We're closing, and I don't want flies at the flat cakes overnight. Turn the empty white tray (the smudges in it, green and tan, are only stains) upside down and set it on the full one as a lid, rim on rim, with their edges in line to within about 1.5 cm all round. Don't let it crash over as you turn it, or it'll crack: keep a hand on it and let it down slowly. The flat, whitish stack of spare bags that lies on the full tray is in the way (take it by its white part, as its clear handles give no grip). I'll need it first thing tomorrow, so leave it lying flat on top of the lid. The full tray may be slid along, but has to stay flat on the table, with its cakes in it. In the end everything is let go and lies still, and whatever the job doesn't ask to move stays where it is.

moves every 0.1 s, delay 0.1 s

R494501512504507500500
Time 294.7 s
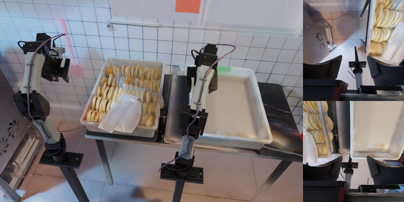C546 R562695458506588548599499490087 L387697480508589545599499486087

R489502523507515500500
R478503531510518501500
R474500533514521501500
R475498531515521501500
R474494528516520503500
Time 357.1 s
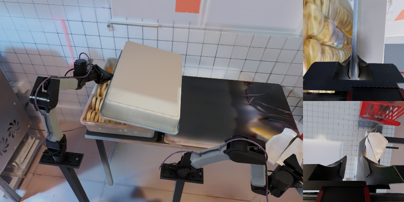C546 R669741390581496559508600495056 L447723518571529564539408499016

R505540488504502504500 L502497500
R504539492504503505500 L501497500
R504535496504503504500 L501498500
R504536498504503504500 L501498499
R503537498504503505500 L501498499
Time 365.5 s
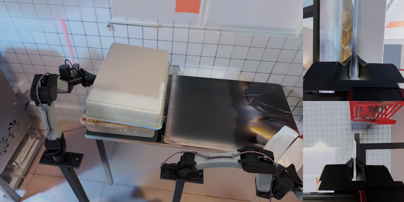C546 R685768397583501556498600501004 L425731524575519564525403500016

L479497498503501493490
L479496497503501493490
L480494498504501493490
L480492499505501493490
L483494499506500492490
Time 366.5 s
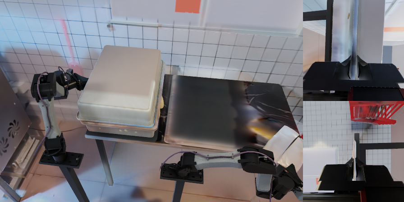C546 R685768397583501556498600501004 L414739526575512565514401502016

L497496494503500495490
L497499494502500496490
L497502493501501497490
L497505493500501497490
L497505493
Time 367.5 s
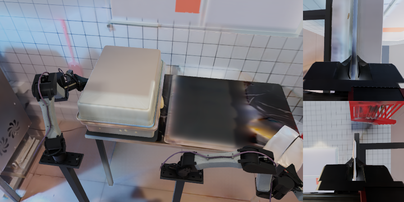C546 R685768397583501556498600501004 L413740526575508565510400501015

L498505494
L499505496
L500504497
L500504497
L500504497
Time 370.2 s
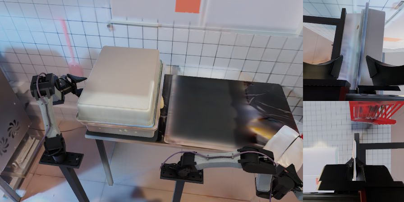C546 R685768397583501556498600501004 L403748530568511573504401511083

L502469536511486496500
L504468530511489497500
L506466525512491497500
L509466524512492498500
L508466522512493498500
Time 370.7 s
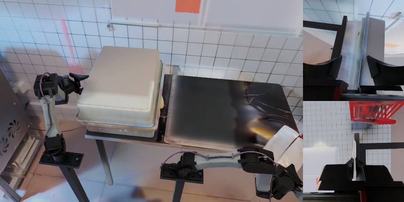C546 R685768397583501556498600501004 L406750536562511578502401513086

L507466520512494498500
L506466518512495498500
L507466516512497498500
L508467514512497498500
L508467514511497498500
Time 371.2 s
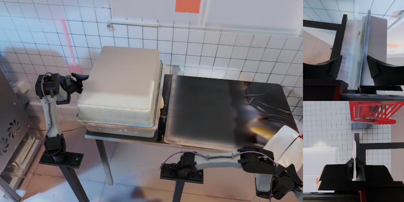C546 R685768397583501556498600501004 L408750537562512578502401513086

L506467514511497497500
L504467515511497497500
L503467515512496498500
L502467515512496498500
L502467515511496498500
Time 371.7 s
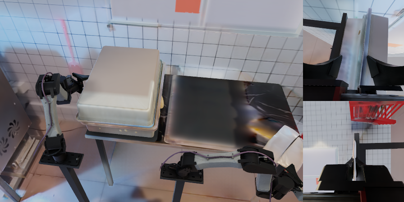C546 R685768397583501556498600501004 L410750536563511577502401513086

L502469514511496498500
L500474511509497498500
L499481506507497499500
L498488503505498500500
L499493501503499500500
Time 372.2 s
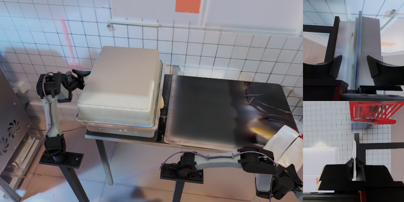C546 R685768397583501556498600501004 L410744540561505579500400506086

L500495500
L500497499
L500498499
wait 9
R499492500500500503497 L501497497501500500500
R497484500501500505497 L502495494502500501500
R495469501501500505497 L503495490
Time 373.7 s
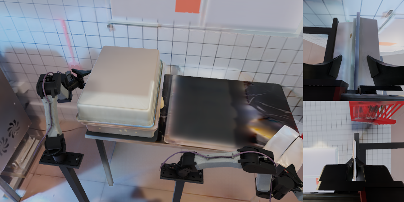C546 R685768397583501556498600501004 L410742540560503580499400504086

R495455501501500504497 L505496486
R497448501 L505498486
R495439505499498497497 L506501489
R492430510498497493496 L506501491
R490420514497496489496 L506502493501499500500
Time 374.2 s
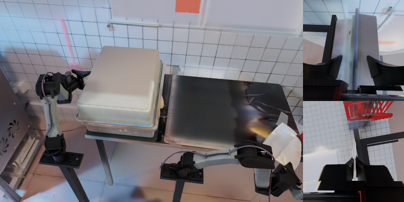C546 R681765398582511556484599504004 L411741537560502580500400503086

R495424511497496485496 L505501495
R502429509497496482496 L503500497
R505434508497497480497 L501499497
R497426515497495480497 L503500496
R498425514497495479497 L503501496
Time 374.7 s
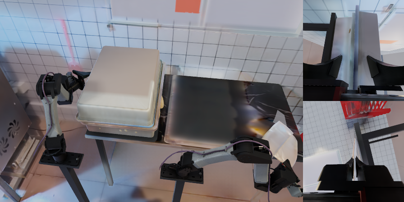C546 R676762400581517557476597505004 L413741536560502580500400502086

R500424513497495478497 L503500498
R505427508496496477497
R497421514497495477496 L502500498
R497421514497495477496 L502500498
R500421512497495477496 L502500498
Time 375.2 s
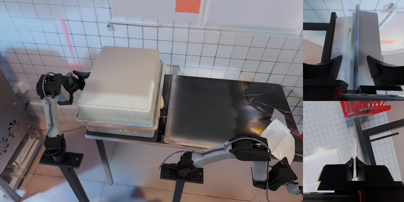C546 R674760402580518558475597505005 L413742535560502580500400502086

R505424509497496476496 L501499498
R497421514497495477496 L503499497
R497422514497495477496 L503499497
R498423513497495477496 L503500498
R503426509497496476496 L502500499
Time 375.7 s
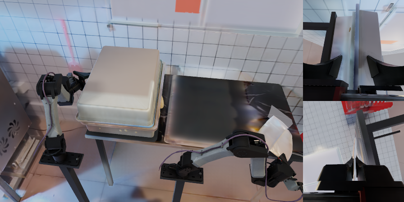C546 R671756406578518560475597504005 L414742534559502581500400502086

R494424516498495478496 L504500498499500500500
R494425515498495478496 L504500498
R497425514497495478496 L504500498
R503427509497496477496 L504501498
R494425515498495478496 L506503497
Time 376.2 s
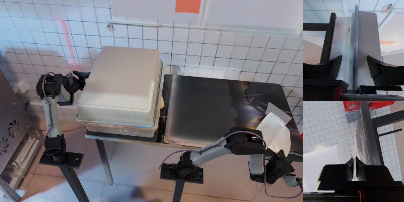C546 R669753408577518561475597503005 L414741534558501581500400502086

R495426515498495478496 L506503497
R496426513498495477496 L505503497
R502429509498496476496 L505503498
R495427514498495477496 L507503497499503500500
R494428514498495478496 L507503497499503500500
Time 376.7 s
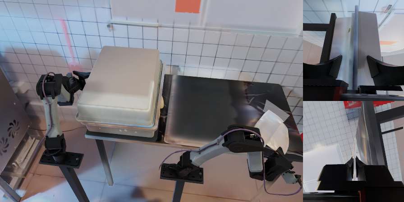C546 R667751411576518563475597503005 L414741534557502582500400502086

R496428513498495477496 L507503497499503500500
R491423519499494477496 L508504496499503500500
R492427516499495478496 L508503496
R494429514499495478496 L507503496
R490425519499494477496 L508503496
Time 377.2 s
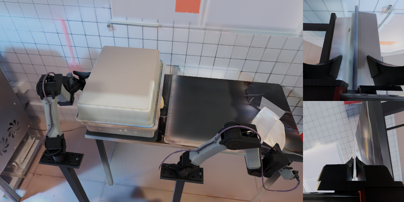C546 R663748415574518565474597502005 L414741535557502582499400502086

R492429515499495478496 L508504496
R485425522500494478496 L509503495
R490427518500495478496 L508504495499503501500
R483426522500494479496 L509503494499503501500
R489430516500495479496 L508503495499503501500
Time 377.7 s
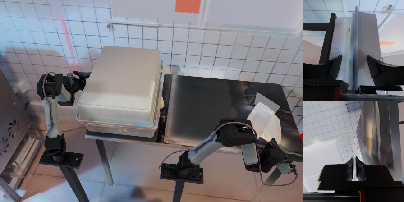C546 R659743420571518568475597501005 L415741535557502582499400503086

R483428522500494479496 L509503494500503501500
R488431517500495479496 L509504494500504501500
R482430521501494479496 L510504494500504501500
R477427524501493479496 L511503494500504501500
R481431520501494479496 L510503494500504501500
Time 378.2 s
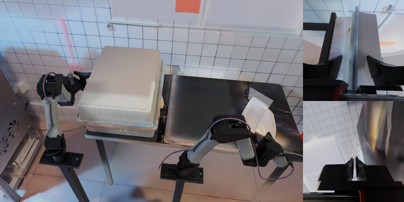C546 R654739426568518571475597500005 L415741534556502583499400503086

R478429523502493479496 L511503493500504501500
R476430524502493479496 L510503493500504501500
R468431527502492480496 L511503492500504501500
R476433521502493479496 L511503493500504501500
R476433520503493479496 L512503492500505501500
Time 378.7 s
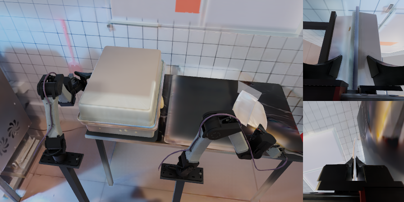C546 R643733435561518577475597497005 L416741534556502583499400503086

R474435520503493480496 L512503492500505501500
R465435525503492481496 L511503493500505501500
R473436520503493480496 L509502493500505501500
R472437518504494480496 L509502494500505501500
R472440518504494480496 L508502494500505501500
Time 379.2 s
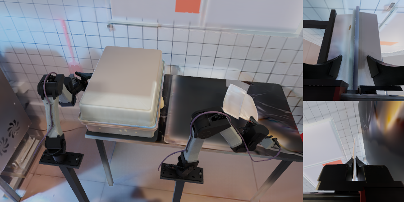C546 R633727443554518582476597495005 L418741533556503582499400504086

R463440522504492481496 L508502494500505501500
R459437525505491480496 L508502494500504501500
R460437522506492480496 L507502494500504501500
R460440521506492481496 L505502495500504501500
R460443520506493481496 L503501497
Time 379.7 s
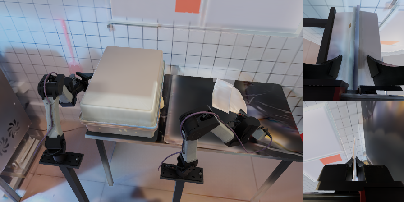C546 R621723451546518587477597492005 L419741533558503582499400504086

R461444519506493482496 L501501499
R460444518507493481496
R460444518508493482496
R460446517508493482496
R460445517509493482496
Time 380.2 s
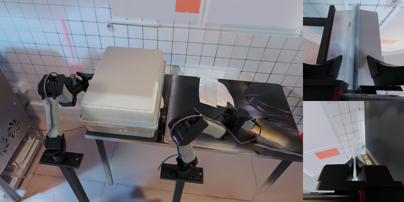C546 R603719460535519592480597488005 L420742532559503581500400504086

R460445517510494482496
R461445516511494482496
R460444516511494482496
R461443515512494482496
R461442515513494482496
